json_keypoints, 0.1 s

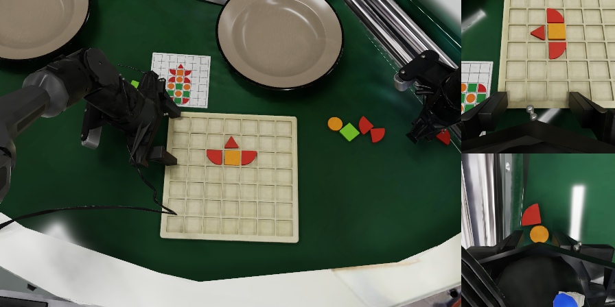R 434 -343 14, 2 -5 -100, -73 68 -5, 39. L 343 99 22, 4 -50 -87, -100 -9 0, 76. Camera -7 -1 865, 37 0 -93, 12 -99 5
{"right": {"points": [431.4, -337.1, 134.2, 455.5, -362.7, 15.8, 412.7, -322.8, 12.9]}, "left": {"points": [337.7, 159.0, 126.4, 295.1, 94.8, 22.7, 390.9, 103.9, 22.3]}}

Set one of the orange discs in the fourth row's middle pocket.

{"right": {"points": [426.8, -330.7, 123.5, 434.9, -343.9, 3.4, 412.1, -322.6, 3.6]}, "left": {"points": [336.6, 160.0, 113.0, 289.6, 96.6, 10.5, 385.5, 105.8, 6.2]}}
